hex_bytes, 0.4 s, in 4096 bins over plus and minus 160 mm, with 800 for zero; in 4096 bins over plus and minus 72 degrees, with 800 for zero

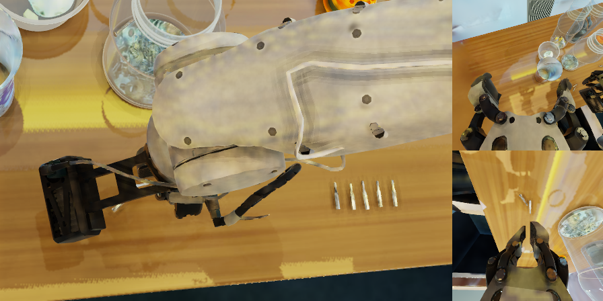R 125 801 158, 0 100 0, -26 0 97, 8. L -153 629 213, 20 57 80, 97 -2 -22, 120. Camera 847, 22 95 22, 97 -22 0

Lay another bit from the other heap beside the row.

80A805803800800800F03800800800800800800000
